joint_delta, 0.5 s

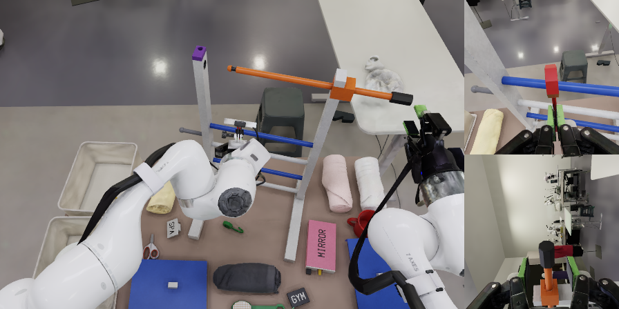R joints 5 -42 1 -138 42 188 50, 510 -428 604, 100 2 -1, -1 1 -100, 53. L joints -40 5 -3 -100 56 139 -73, 603 -35 378, 84 -5 -55, -5 -100 1, 5. Camera 3 -10 1233, 55 0 -84, -1 -100 0

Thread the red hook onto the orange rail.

R500500500500500500500501 L541482554512786669322495
